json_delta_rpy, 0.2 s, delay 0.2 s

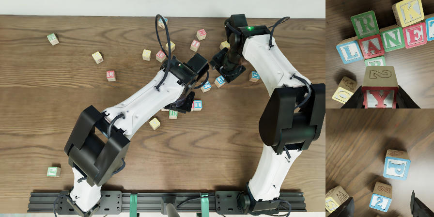R 439 -191 84, 9 7 -99, -76 -64 -12, 53. L 308 -24 96, 5 -4 -100, -26 -97 3, 29. Camera 62 34 787, 32 -2 -95, 0 -100 2

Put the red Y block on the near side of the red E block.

{"right": {"position": {"x": 0.4, "y": -0.2, "z": 0.2}, "rotation": {"roll": -0.3, "pitch": 0.2, "yaw": -0.2}, "grip": 0.54}, "left": {"position": {"x": -2.7, "y": -9.4, "z": -6.6}, "rotation": {"roll": 0.0, "pitch": 0.3, "yaw": 2.9}, "grip": 0.19}}
